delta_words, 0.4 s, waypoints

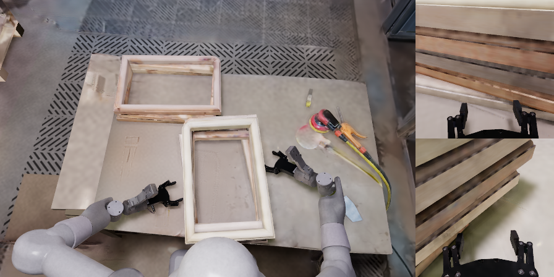R 278 1262 469, -69 46 56, 64 1 77, 71. L -126 1254 324, 85 34 39, 42 0 -91, 69. Camera 1314, 0 91 41, 100 0 0

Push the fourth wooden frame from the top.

R left 8 up 1 away 61 cw 4 tipright 1 open 1 L right 16 down 10 near 70 tipaway 1 cw 6 tipright 2 open 1
